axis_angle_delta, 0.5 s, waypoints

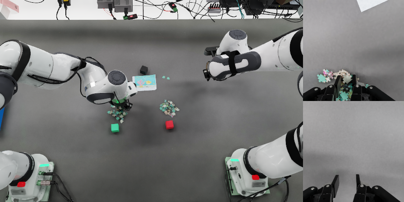R 460 -401 83, 0 0 -100, 13 -99 0, 35. L 316 119 19, 2 9 -100, -32 -94 -9, 25. Camera -80 -29 1024, 40 -3 -92, -3 -100 2

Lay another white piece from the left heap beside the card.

right position: 0.0 -0.1 0.1; rotation: -0.81 0.02 0.59 0.1; gripper: 3.5
left position: -0.1 0.1 0.3; rotation: -0.14 0.38 0.91 0.6; gripper: 1.6
